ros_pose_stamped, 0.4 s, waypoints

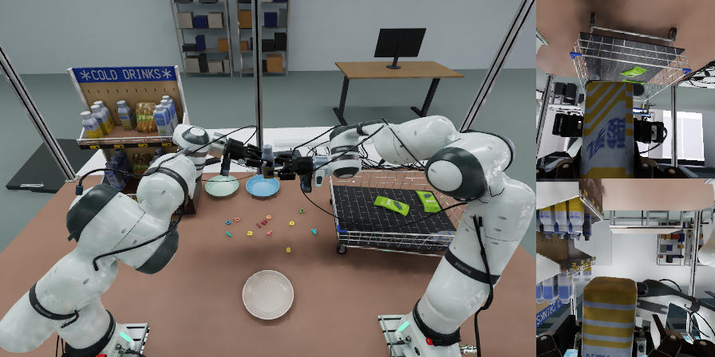R 473 -21 409, 1 100 0, -100 1 0, 79. L 477 -26 434, -2 -93 -37, 100 1 -6, 46. Camera -361 8 996, 79 -3 -61, -4 -100 0
right_pose: {position: {x: 0.4727, y: -0.0214, z: 0.4092}, orientation: {x: -0.498, y: 0.503, z: 0.496, w: 0.503}}
right_gripper: {position: 0.0794}
left_pose: {position: {x: 0.4773, y: -0.0261, z: 0.4345}, orientation: {x: 0.570, y: 0.598, z: -0.415, w: 0.381}}
left_gripper: {position: 0.0464}

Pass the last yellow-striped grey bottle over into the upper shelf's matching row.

right_pose: {position: {x: 0.4634, y: -0.1558, z: 0.3936}, orientation: {x: -0.577, y: 0.469, z: 0.427, w: 0.514}}
right_gripper: {position: 0.0795}
left_pose: {position: {x: 0.4942, y: 0.1299, z: 0.4516}, orientation: {x: 0.526, y: 0.656, z: -0.363, w: 0.402}}
left_gripper: {position: 0.0066}
